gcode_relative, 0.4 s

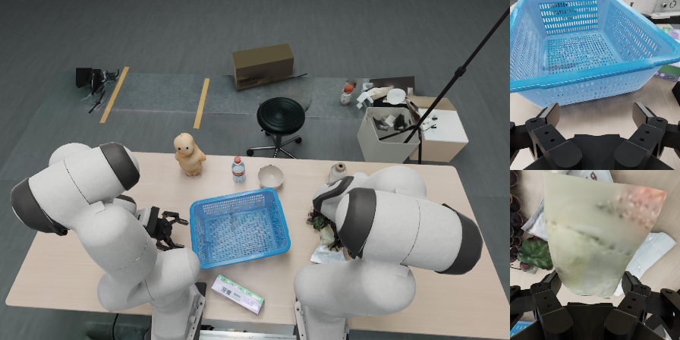R 248 -286 67, -14 25 -96, -92 -39 3, 70. L 218 262 80, 1 -83 -56, -100 -1 0, 85. Camera -158 -36 1143, 54 4 -84, 5 -100 -1

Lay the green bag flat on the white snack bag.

T1 G91 G1 X-0.2 Y0.1 Z-11.1 A0.0 B0.0 C0.0 S42.0
